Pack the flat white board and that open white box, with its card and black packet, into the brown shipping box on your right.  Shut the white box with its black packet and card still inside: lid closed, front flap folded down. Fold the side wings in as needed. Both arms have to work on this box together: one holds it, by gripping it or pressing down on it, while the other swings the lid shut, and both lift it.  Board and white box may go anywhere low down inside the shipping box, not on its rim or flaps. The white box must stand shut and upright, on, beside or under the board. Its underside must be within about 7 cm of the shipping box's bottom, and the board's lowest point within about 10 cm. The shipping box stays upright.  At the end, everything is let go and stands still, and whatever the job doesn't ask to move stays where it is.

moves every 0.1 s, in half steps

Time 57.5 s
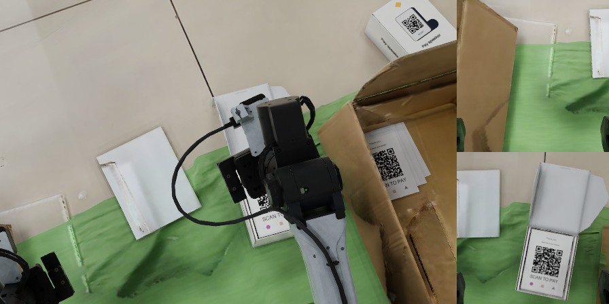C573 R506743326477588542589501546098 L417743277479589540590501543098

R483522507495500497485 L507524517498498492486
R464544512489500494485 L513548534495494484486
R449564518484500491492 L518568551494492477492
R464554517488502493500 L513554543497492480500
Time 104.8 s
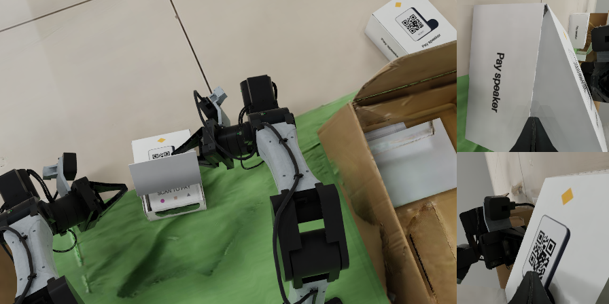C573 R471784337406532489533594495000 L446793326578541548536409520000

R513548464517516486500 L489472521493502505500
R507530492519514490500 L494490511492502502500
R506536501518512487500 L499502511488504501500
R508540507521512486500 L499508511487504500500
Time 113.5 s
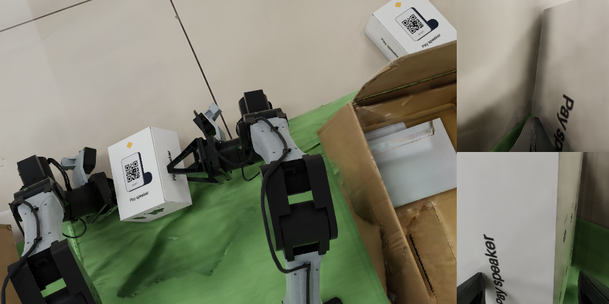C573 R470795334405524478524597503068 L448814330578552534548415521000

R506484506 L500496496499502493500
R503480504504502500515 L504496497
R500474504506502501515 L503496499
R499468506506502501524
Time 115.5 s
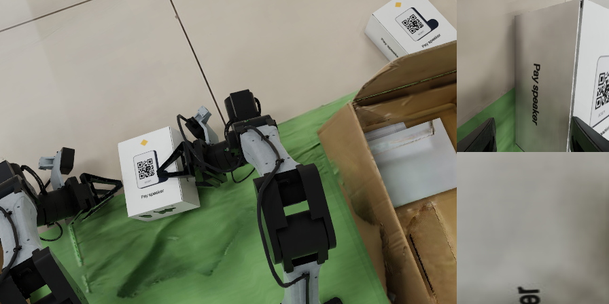C573 R466799333410538478538592503075 L440804327581546537545412511054

R500502509512500499490 L488466498
R499502511512500499490 L486468497
R501502512512500499490 L488474496
R501502512512500499490 L493482496
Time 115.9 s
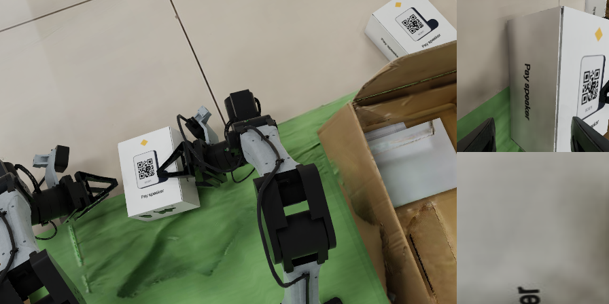C573 R466799333410538478538592503075 L438801327581546537546412510055

R499502511512500499490 L497488496
R501502512512500499490 L498488499
R501502512512500499490 L496488498
R499502511512500499490 L496488498
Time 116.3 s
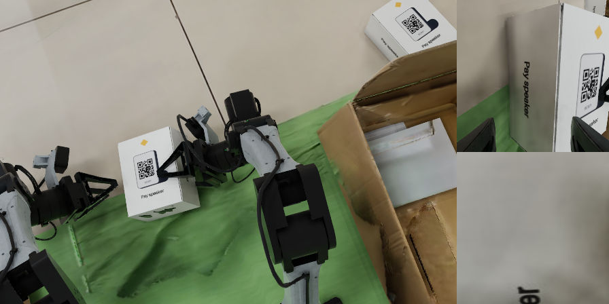C573 R466799333410538478538592503075 L438801327581546537545411510055

R499502511512500499490 L496488500
R501502512512500499490 L497488501
R501502512512500499490 L496488500
R501502512512500499490 L496488500
R499502511512500499490 L496490500
R499502511512500499490 L496488500
R500502509512500499490 L496490500
R500502509512500499490 L496490500
R500502509512500499490 L497488501
R500502509510500499490 L496488500
R500502509510500499490 L496488500
R500502509510500499490 L496490500
R500502509512500499490 L496488500
R500502509512500499490 L496488500
R500502509510500499490 L497488501
R501502507510500499490 L496488500
R501502507510500499490 L496490500
R501502507510500499490 L496490500
R501502507510500499490 L497490501
R501502507510500499490 L496490500
R501502507509500500490 L517490507
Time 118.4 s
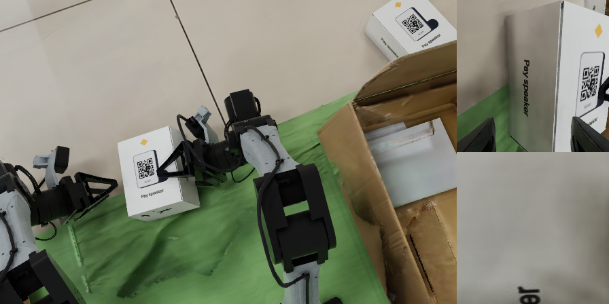C573 R466799333410538479538592504075 L438801327581546537545411510055

R501502507507500499490 L535494515
R502502505507500499490 L551496519
R503502504505500498490 L564488525
R503502504505500498490 L563478532507498504500
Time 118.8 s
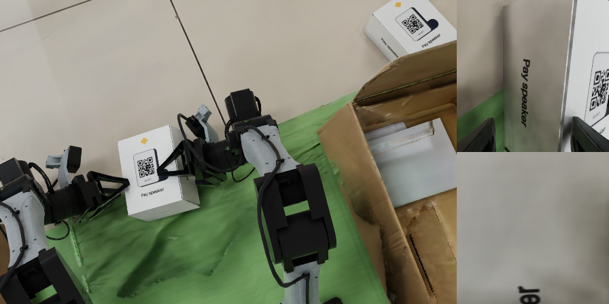C573 R466799334410538479538592504075 L445803328582545536544411512055

R501502503507500499490 L564482532506500506500
R502474501507500499490 L551460528504500502500
R503444499507500499490 L537436520
R505416496507500499490 L526414512502500501495
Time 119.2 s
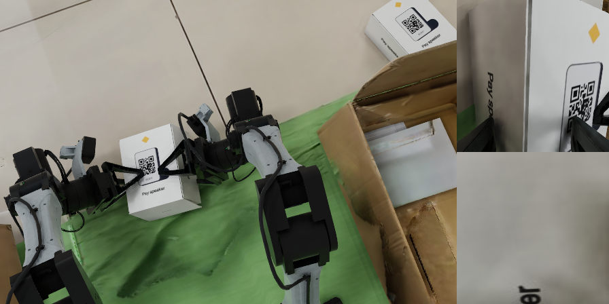C573 R467798334411541481540591505075 L451800332582545537544411511055

R505392496506500501490 L520390509504502500495
R505374491501500507490 L522372505507502499500
R508370486497500510490 L526366498506504497500
R512374477493500510490 L533370490505504496500
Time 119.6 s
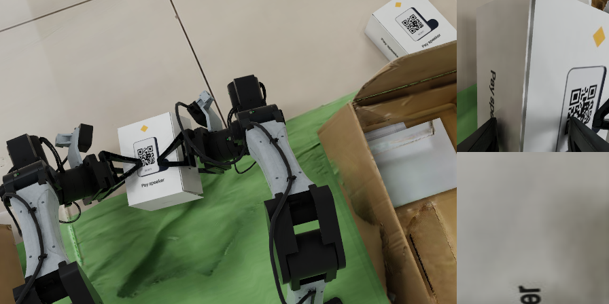C573 R468784335412544484542590512075 L452787333582545537545411510051

R515378472488500509490 L535374485504504493500
R519378469488500509490 L539376482505502491500
R523376467488502509490 L541374479505502491500
R523374465488502509490 L544370478505502491500
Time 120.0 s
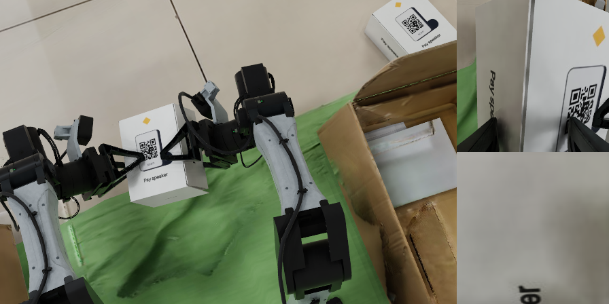C573 R471773334412544484543590511075 L454775332582544536544411509051

R523372465489502512490 L545368479506504489500
R527390462489508512490 L526372469516496488512
R531410460489516512490 L507378454522490485512
R532424458487522511490 L489384444528482486507
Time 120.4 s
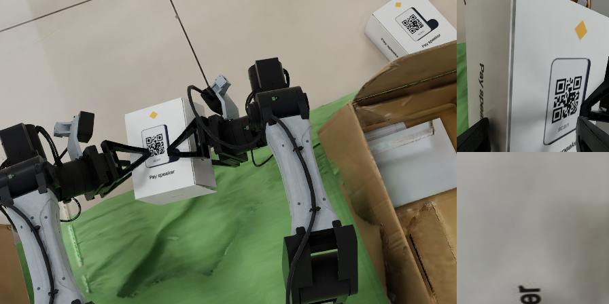C573 R476760331411545487544589511075 L458758328584538539539408505062

R533430463487528511490 L476390448532480488513
R533434472488530514490 L466398454535478489513
R532438479491530513490 L466404461535478489507
R550446479491536516490 L479432475526486494512
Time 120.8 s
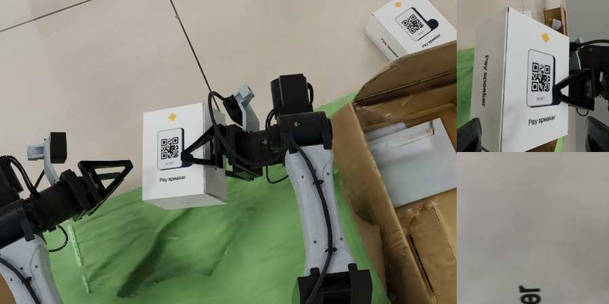C573 R482754327411545499545589502075 L453745320580527553533406497077

R564452478493544517490 L491452488520492497512
R553460481493536517490 L497470501513498500507
R553458481497536519490 L500484500509498500512
R559458484498538520490 L501486498506498501512
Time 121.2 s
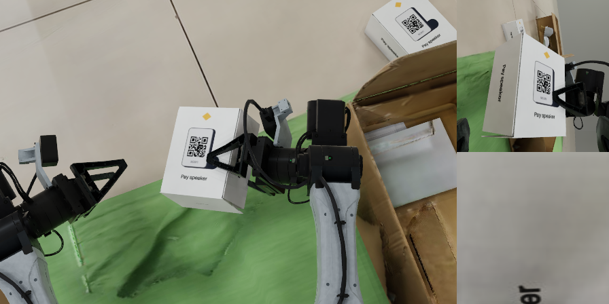C573 R493752325412544518543590492075 L452742320580523556532405494095

R546466482498532520490 L502488496505498503507
R553460481500534521490 L502484496507500504500
R558456481503536520490 L502484496507500504500
R544460483502528522490 L502484496507500504500
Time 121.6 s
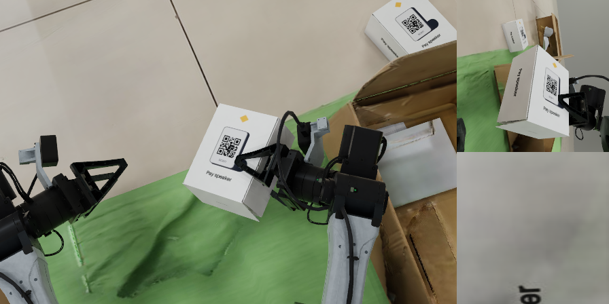C573 R505751323418543538540590483075 L452743320580523556531405495098

R548460478502532522490 L502484496507500504500
R551460473501534523490 L502484496509500505500
R538462475500526525490 L502484496509500505500
R544458474505530525490 L502484496509500505500
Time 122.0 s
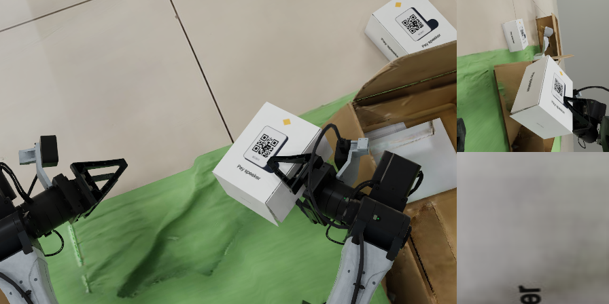C573 R516750321428543554535590475075 L452743319580523556531405495098

R545458472506530526490 L502484496509500505500
R532458474507524524490 L502484496509500505500
R540456476510526524490 L502484496509500505500
R543456480512528525490 L502484496509500505500
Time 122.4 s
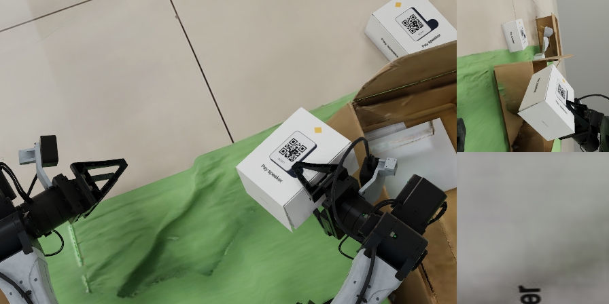C573 R526749318438542566528591468075 L452742319580523556531405494098

R536454483513524523490 L502486496507500504500
R545454492515526522490 L501490498505500503500
R548452499518526521490 L500496500
R548450503518526521490
